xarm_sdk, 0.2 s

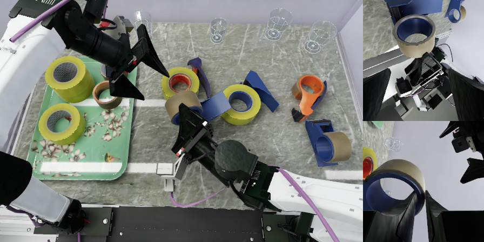R 248 17 216, 67 73 -12, -6 21 98, 13. L 293 88 267, 6 -67 -74, 27 -70 66, 86. Camera -1 2 731, 40 3 -92, 3 -100 -2
right.set_servo_cartesian([247.6, 16.9, 215.8, 96.9, 10.6, 138.8])
right.set_gripper_position(124)
left.set_servo_cartesian([292.6, 88.5, 267.2, 138.0, 8.0, 14.3])
left.set_gripper_position(846)

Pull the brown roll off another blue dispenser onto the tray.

right.set_servo_cartesian([247.0, 27.0, 244.3, 89.6, 13.6, 139.6])
right.set_gripper_position(0)
left.set_gripper_position(847)
